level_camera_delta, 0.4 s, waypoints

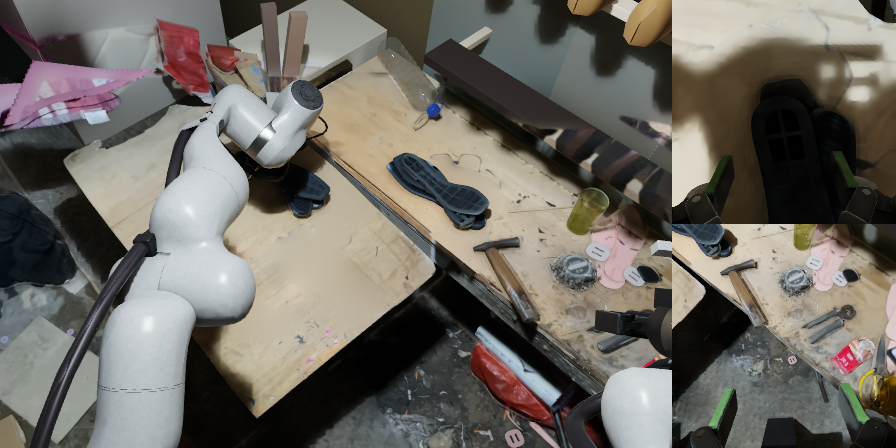R 441 826 307, 6 90 44, 99 -2 -10, 86. L -188 1166 834, -40 90 18, 55 8 83, 80. Camera 1206, 0 87 49, 100 0 0

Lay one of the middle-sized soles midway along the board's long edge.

L496512508503501498501
